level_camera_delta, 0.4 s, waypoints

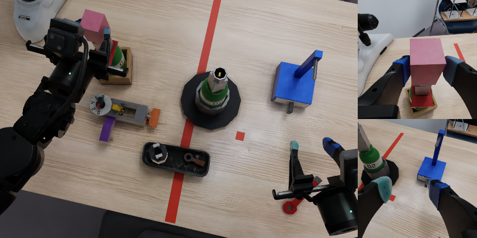R 218 610 76, -13 47 87, 99 0 14, 47. L -145 590 276, 25 38 89, 96 1 -28, 33. Camera 821, 0 98 19, 100 0 0

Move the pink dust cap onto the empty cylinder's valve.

R500500500500500500501 L500512500499501500489
